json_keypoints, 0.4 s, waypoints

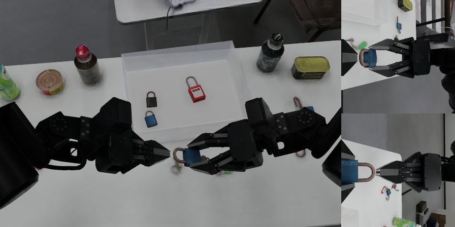R 385 -25 238, 2 90 -43, 100 -2 0, 35. L 388 48 258, -2 -83 -56, -100 3 -1, 0. Camera 142 55 870, 48 -5 -88, -11 -99 0
{"right": {"points": [382.6, -133.1, 289.7, 357.9, -24.3, 237.7, 412.7, -25.6, 237.9]}, "left": {"points": [390.5, 147.5, 324.5, 378.4, 48.1, 257.5, 398.4, 47.5, 257.8]}}

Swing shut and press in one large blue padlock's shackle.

{"right": {"points": [383.2, -135.7, 283.5, 364.4, -25.3, 235.3, 408.0, -26.4, 235.4]}, "left": {"points": [389.2, 158.0, 314.4, 371.4, 55.0, 253.1, 404.6, 54.3, 253.6]}}
